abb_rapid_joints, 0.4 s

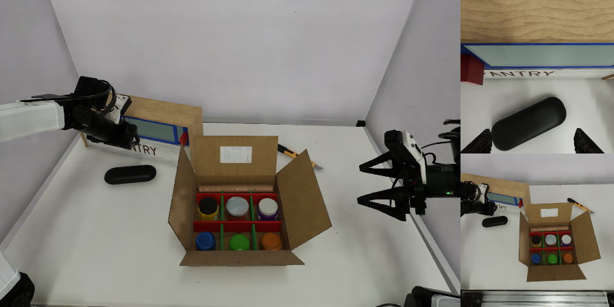R joints -11 56 58 -72 -64 -69, 190 -279 274, 31 85 -42, -94 33 0, 85. L joints -14 98 76 -29 2 0, 442 287 159, 59 -17 -79, -25 -97 1, 74. Camera -183 -18 678, 74 0 -67, 2 -100 2
T_ROB_R: MoveAbsJ [-10.7,56.0,57.5,-72.0,-63.6,-68.8], vmax, fine, tool0;
T_ROB_R: g_MoveTo 85.5;
T_ROB_L: MoveAbsJ [-13.8,98.5,75.7,-29.4,1.5,0.3], vmax, fine, tool0;
T_ROB_L: g_MoveTo 74.1;

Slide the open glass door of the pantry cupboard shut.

T_ROB_R: g_MoveTo 86.0;
T_ROB_L: MoveAbsJ [-13.2,101.3,78.1,-27.3,0.9,0.2], vmax, fine, tool0;
T_ROB_L: g_MoveTo 75.1;
